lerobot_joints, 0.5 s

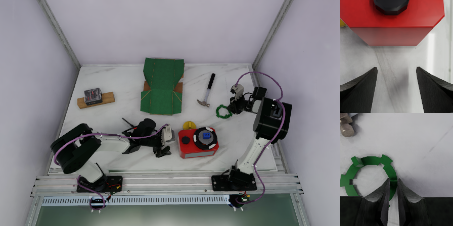R joints -21 112 58 -2 -45 -45, 417 -354 22, 62 53 -59, 64 -77 -2, 13. L joints -50 89 29 23 29 19, 170 -11 46, 7 -84 -53, -99 -10 2, 64. Camera -184 -6 960, 51 -1 -86, -1 -100 0
{"right_j1.pos": -21.1, "right_j2.pos": 111.5, "right_j3.pos": 57.8, "right_j4.pos": -2.3, "right_j5.pos": -45.4, "right_j6.pos": -45.1, "right_grip.pos": 15, "left_j1.pos": -50.4, "left_j2.pos": 89.4, "left_j3.pos": 29.3, "left_j4.pos": 22.7, "left_j5.pos": 28.9, "left_j6.pos": 18.9, "left_grip.pos": 76}

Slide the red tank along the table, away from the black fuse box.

{"right_j1.pos": -22.0, "right_j2.pos": 112.2, "right_j3.pos": 57.2, "right_j4.pos": -2.2, "right_j5.pos": -46.0, "right_j6.pos": -47.1, "right_grip.pos": 0, "left_j1.pos": -50.2, "left_j2.pos": 88.8, "left_j3.pos": 29.7, "left_j4.pos": 23.4, "left_j5.pos": 29.7, "left_j6.pos": 19.2, "left_grip.pos": 77}
